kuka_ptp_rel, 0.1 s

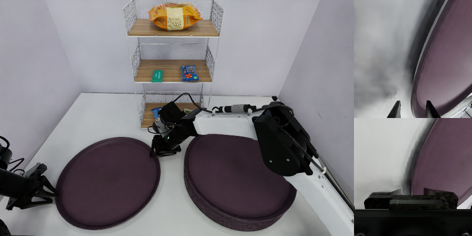R joints 49 145 115 -30 -21 29, 342 87 24, 3 59 -81, -44 73 52, 37. L joints 29 84 29 -45 32 3, 166 392 29, 11 -52 -85, 45 -73 51, 28. Camera -84 5 589, 75 0 -66, 1 -100 1

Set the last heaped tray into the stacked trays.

R: PTP_REL {A1 0.24, A2 0.18, A3 0.05, A4 0.57, A5 0.56, A6 0.53}
R: GRIP(18.7)
L: PTP_REL {A1 -0.59, A2 0.39, A3 -0.04, A4 0.52, A5 -0.18, A6 -0.73}
L: GRIP(18.6)
